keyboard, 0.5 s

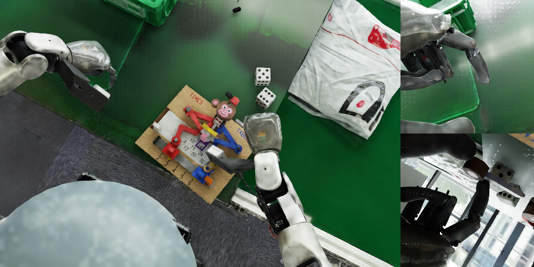R 134 1083 312, 18 89 42, -21 -38 90, 23, tips 91 100 104, 39 138 133, 15 103 70, -4 109 76, -20 104 68. L -250 991 398, 2 95 -30, -80 -17 -58, 38, tips 96 -103 97, 41 -149 134, 15 -102 70, -3 -112 70, -17 -107 70. Camera 1157, 0 96 27, 100 0 0

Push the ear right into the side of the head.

R> a6 r1 w4 x23 L> z5
